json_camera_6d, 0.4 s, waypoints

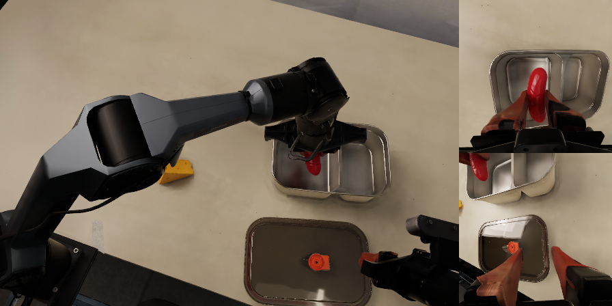R 248 180 633, -30 -2 95, 92 24 30, 46. L 152 -9 706, 16 33 93, 98 3 -18, 26. Camera 720, 0 -43 -90
{"right": {"position": [0.248, 0.180, 0.633], "rotation": [0.236, -0.970, 0.059, 0.923, 0.243, 0.298], "gripper": 0.046}, "left": {"position": [0.152, -0.009, 0.706], "rotation": [0.085, -0.943, 0.323, 0.984, 0.029, -0.176], "gripper": 0.026}}

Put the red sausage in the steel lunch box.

{"right": {"position": [0.248, 0.180, 0.633], "rotation": [0.236, -0.970, 0.058, 0.923, 0.243, 0.298], "gripper": 0.046}, "left": {"position": [0.150, 0.008, 0.741], "rotation": [0.107, -0.933, 0.344, 0.988, 0.062, -0.139], "gripper": 0.000}}
